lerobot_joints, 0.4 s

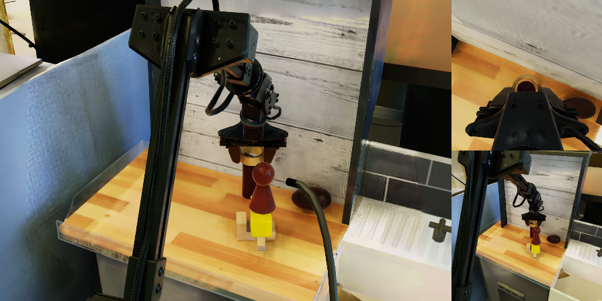R joints 10 32 1 16 32 -27, 437 94 84, 39 18 -90, 42 -91 0, 39. Camera -268 -216 565, 76 38 -53, 45 -89 0
{"j1.pos": 10.1, "j2.pos": 31.8, "j3.pos": 1.3, "j4.pos": 15.9, "j5.pos": 32.4, "j6.pos": -26.6, "grip.pos": 70}

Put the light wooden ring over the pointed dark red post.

{"j1.pos": 10.1, "j2.pos": 36.2, "j3.pos": 2.6, "j4.pos": 17.8, "j5.pos": 27.6, "j6.pos": -28.7, "grip.pos": 59}
